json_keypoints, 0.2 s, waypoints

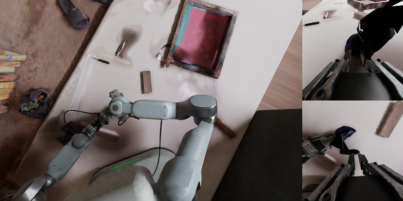R 316 -109 143, 0 0 -100, 10 -99 0, 13. L 360 -14 15, 43 -73 -53, -87 -50 -1, 25. Camera 236 -222 1321, 6 -3 -100, -37 -93 0
{"right": {"points": [315.5, -109.0, 263.2, 313.8, -92.7, 143.2, 317.2, -125.4, 143.2]}, "left": {"points": [308.3, 74.0, 78.1, 339.8, -25.5, 14.7, 379.2, -2.9, 15.0]}}

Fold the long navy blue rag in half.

{"right": {"points": [330.0, -100.1, 258.8, 329.1, -90.2, 138.8, 331.3, -110.1, 138.8]}, "left": {"points": [308.9, 73.7, 78.6, 340.3, -25.7, 14.9, 379.7, -3.0, 15.2]}}
